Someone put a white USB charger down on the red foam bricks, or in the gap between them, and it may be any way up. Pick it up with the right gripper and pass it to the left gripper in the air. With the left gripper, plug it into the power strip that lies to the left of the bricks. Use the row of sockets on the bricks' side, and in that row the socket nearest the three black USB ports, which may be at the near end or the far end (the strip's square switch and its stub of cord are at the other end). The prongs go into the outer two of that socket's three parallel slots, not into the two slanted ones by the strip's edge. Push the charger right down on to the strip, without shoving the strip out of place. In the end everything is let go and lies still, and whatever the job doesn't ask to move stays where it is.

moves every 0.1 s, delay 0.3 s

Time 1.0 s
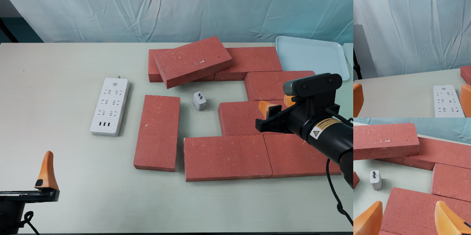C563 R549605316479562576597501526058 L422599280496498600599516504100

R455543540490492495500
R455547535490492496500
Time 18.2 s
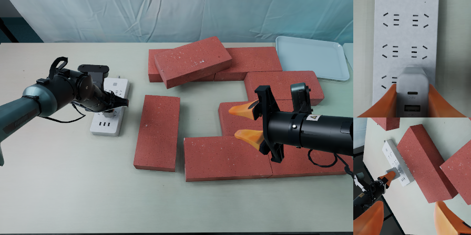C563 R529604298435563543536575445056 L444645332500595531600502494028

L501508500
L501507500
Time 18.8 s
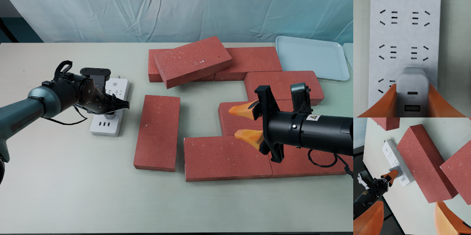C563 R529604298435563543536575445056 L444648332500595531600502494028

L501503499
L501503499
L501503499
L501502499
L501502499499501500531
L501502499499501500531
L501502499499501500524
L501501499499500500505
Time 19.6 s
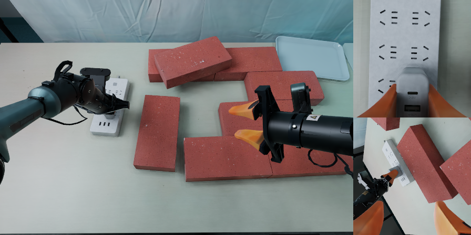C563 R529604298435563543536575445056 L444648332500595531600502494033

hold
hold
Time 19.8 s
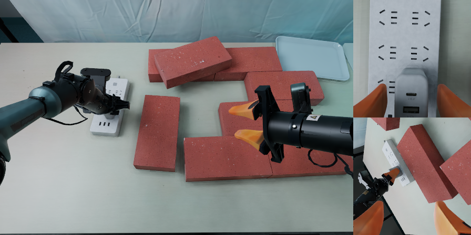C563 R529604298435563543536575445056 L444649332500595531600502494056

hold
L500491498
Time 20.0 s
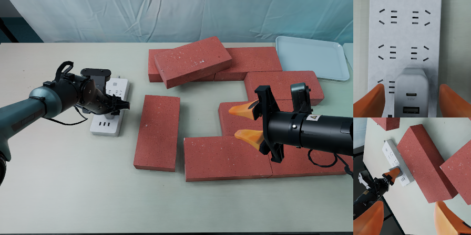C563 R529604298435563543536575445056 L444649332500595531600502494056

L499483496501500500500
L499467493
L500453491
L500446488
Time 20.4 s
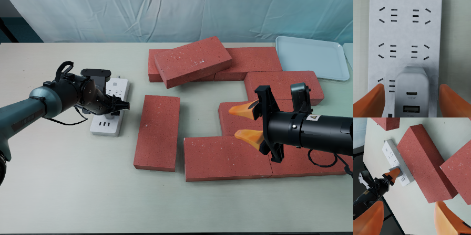C563 R529604298435563543536575445056 L444649331500596529600502494056

L500445487
L500455488
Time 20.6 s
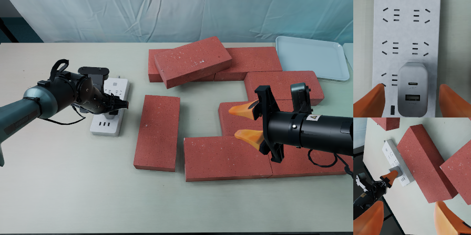C563 R529604298435563543536575445056 L443642330500595530600502494056

L501465490
L501479494
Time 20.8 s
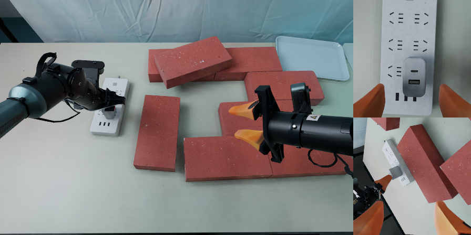C563 R529604298435563543536575445056 L443633328500595531600502494056

L502488497
L503493499
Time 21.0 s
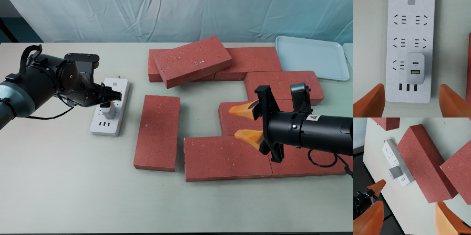C563 R529604298435563543536575445056 L443628327499595531600502495056

L503493500
L503493500
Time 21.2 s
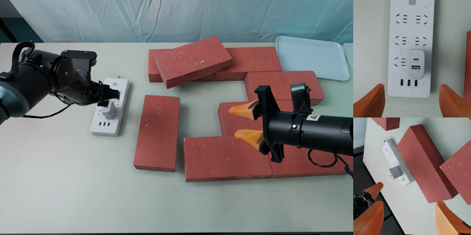C563 R529604298435563543536575445056 L443626326499595531600503495056

L503493500
L502495500
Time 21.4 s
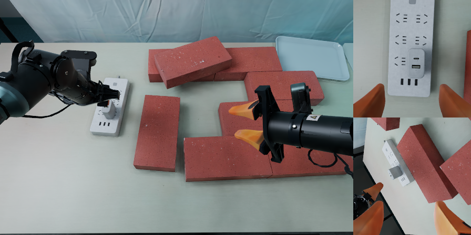C563 R529604298435563543536575445056 L443626326499595530600503495056

L502496500
L501498500
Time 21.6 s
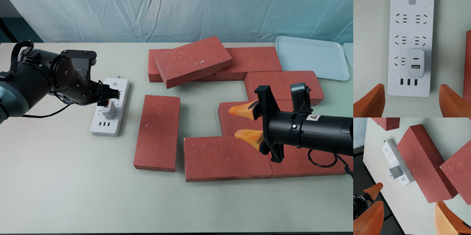C563 R529604298435563543536575445056 L443626326500595531600502495056

hold
hold
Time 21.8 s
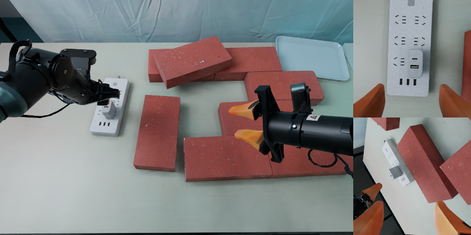C563 R529604298435563543536575445056 L443625326500595531600502495056

hold
hold
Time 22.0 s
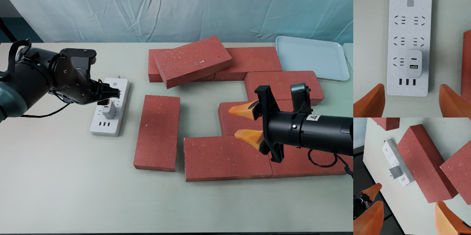C563 R529604298435563543536575445056 L443625326500595531600502494056

hold
hold
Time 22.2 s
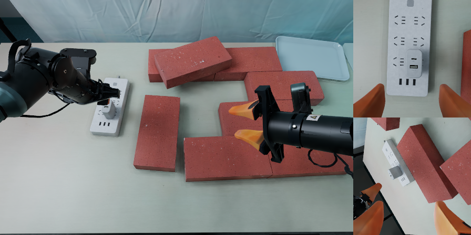C563 R529604298435563543536575445056 L443625326500595531600502494056

hold
hold
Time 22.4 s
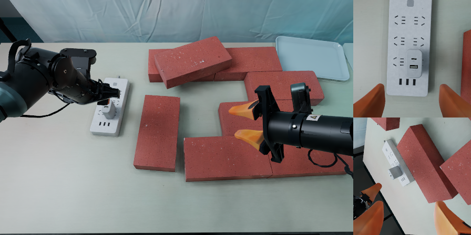C563 R529604298435563543536575445056 L443625326500595531600502494056

hold
hold
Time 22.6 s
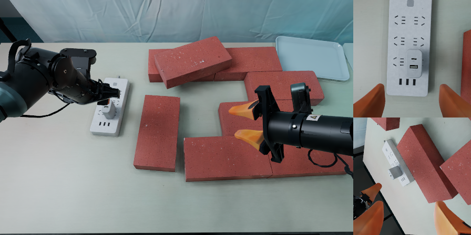C563 R529604298435563543536575445056 L443625326500595531600502494056

hold
hold
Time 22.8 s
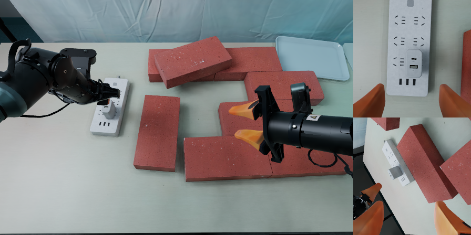C563 R529604298435563543536575445056 L443625326500595531600502494056

hold
hold
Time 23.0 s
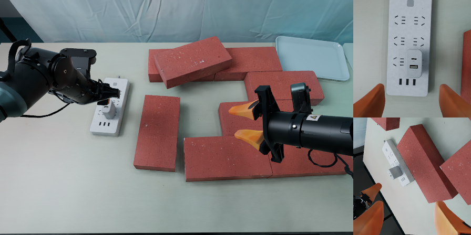C563 R529604298435563543536575445056 L443625326500595531600502494056

done
